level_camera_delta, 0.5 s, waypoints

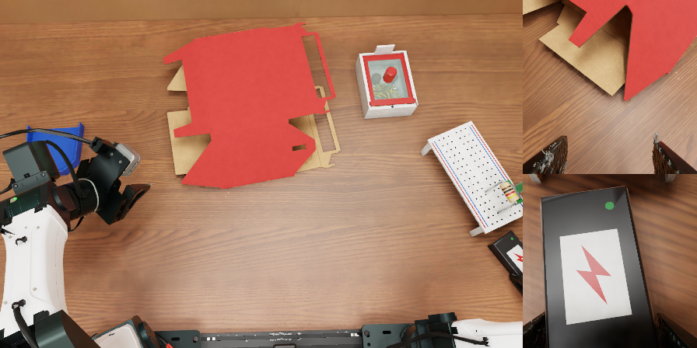R 529 896 107, -26 78 56, 91 1 41, 58. L -233 768 261, 48 71 51, 74 -1 -68, 53. Camera 910, 0 94 33, 100 0 0

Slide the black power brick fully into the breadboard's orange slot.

R489471508500522502459 L500500500500500500499
